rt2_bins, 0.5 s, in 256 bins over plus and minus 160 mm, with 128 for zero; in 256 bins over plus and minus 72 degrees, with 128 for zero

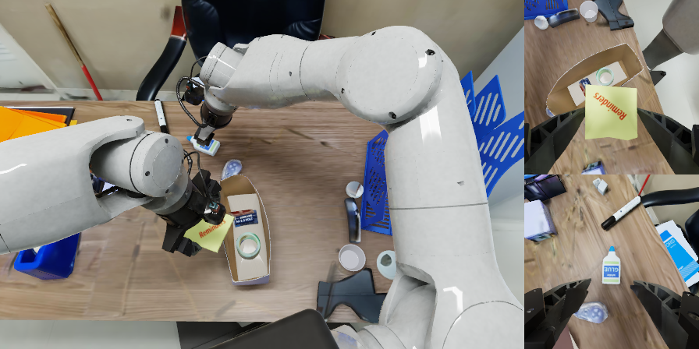R 549 -50 95, 23 25 -94, 72 -69 -1, 67. L 282 22 182, -13 -16 -98, -77 64 0, 75. Camera 90 -23 770, 40 -15 -90, -34 -94 0

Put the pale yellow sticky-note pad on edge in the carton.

0 128 128 128 128 128 128 38 116 81 107 128 128 175 142
